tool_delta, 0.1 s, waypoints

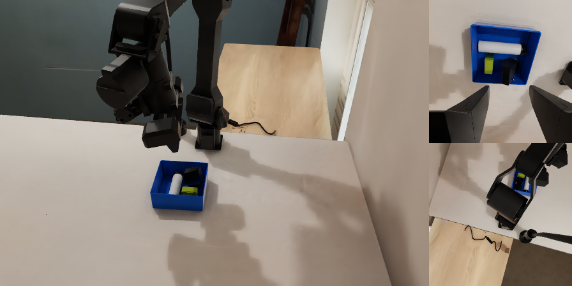R -75 443 643, 20 98 6, -3 -6 100, 42. Camera 581, 0 57 82, 100 0 0

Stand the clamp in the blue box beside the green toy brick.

R497502486502506501504
